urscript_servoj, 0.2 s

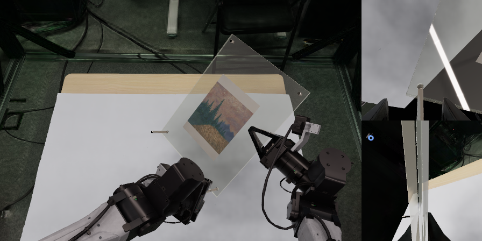R joints -17 63 26 29 -55 42, 328 -184 225, 78 62 -8, 37 -55 -75, 5. L joints -54 76 52 -25 2 -112, 211 -64 142, 36 -54 -76, 72 -35 60, 49. Camera -4 -15 849, 50 1 -86, 0 -100 -1
servoj([-0.2901, 1.0981, 0.4511, 0.5099, -0.9536, 0.7356]) # right
rq_move(242) # right
servoj([-0.9422, 1.3229, 0.9084, -0.4444, 0.0271, -1.9465]) # left
rq_move(127) # left

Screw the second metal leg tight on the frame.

rq_move(255) # right
servoj([-0.9469, 1.3259, 0.9284, -0.4525, 0.0302, -1.9524]) # left
